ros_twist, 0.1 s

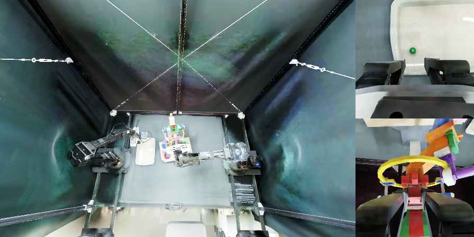R 102 11 236, 69 14 -71, -18 98 1, 13. L 150 303 62, -2 -26 -96, -100 1 2, 28. Camera -218 19 1240, 44 -2 -90, 1 -100 2

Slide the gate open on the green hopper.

right_twist: {linear: {x: 0.000, y: 0.004, z: -0.001}, angular: {x: 0.00, y: 0.00, z: 0.00}}
right_gripper: {position: 0.000}
left_twist: {linear: {x: 0.000, y: 0.000, z: 0.000}, angular: {x: 0.00, y: 0.00, z: 0.00}}
left_gripper: {position: 0.030}
